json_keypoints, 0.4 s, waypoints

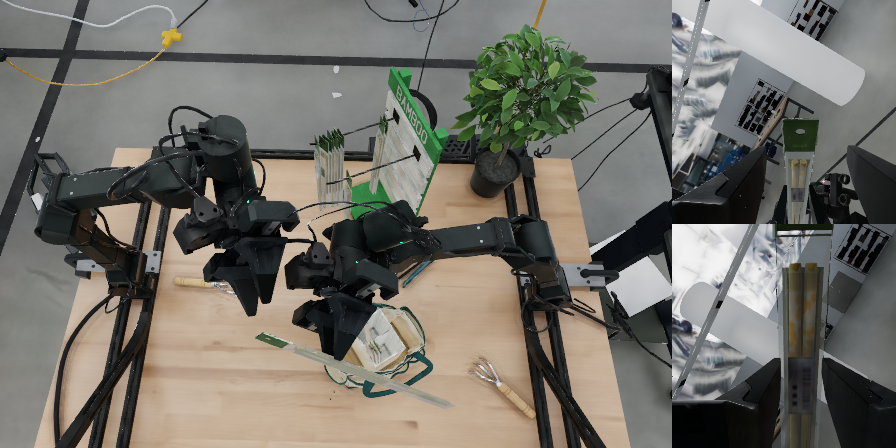R -204 2 450, -97 11 22, -14 49 -86, 21. L -151 97 495, -96 -28 -1, -13 49 -86, 42. Camera -292 1 1032, 42 1 -91, 3 -100 0
{"right": {"points": [-88.1, -10.8, 424.1, -201.6, -7.9, 467.9, -207.3, 12.3, 432.7]}, "left": {"points": [-36.0, 130.1, 496.4, -155.3, 112.0, 468.0, -147.1, 81.4, 521.7]}}

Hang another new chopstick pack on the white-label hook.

{"right": {"points": [-88.0, -10.6, 424.3, -202.4, -4.9, 463.2, -206.4, 10.1, 437.6]}, "left": {"points": [-69.5, 113.1, 492.6, -188.4, 93.7, 466.7, -181.0, 65.7, 515.0]}}
